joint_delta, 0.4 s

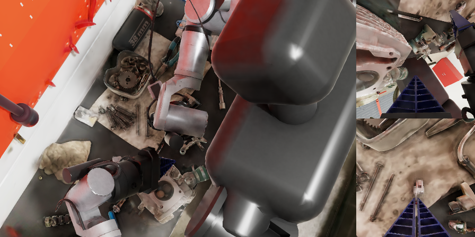R joints -69 -14 93 -96 -42 90 52, 256 -12 15, 31 -21 -93, -56 -83 0, 6. L joints -18 53 -29 -107 95 84 41, 165 120 110, -39 -60 -70, 40 -79 46, 0. Camera 99 222 1154, 10 -20 -97, -88 -47 1

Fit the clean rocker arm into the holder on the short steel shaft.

R461392488334482459403494
